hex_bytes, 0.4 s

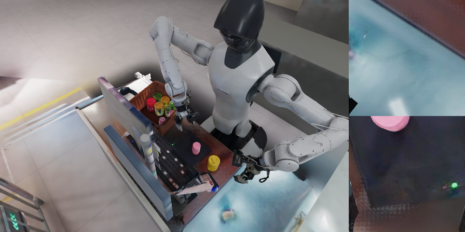R 66 897 658, 26 85 -46, -89 3 -46, 79. L 295 879 392, -53 84 14, 26 0 97, 91. Camera 1092, 0 77 64, 100 1 0

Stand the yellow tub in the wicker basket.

95F75B9BF8417E575156D7946BA66882E83978E3D9
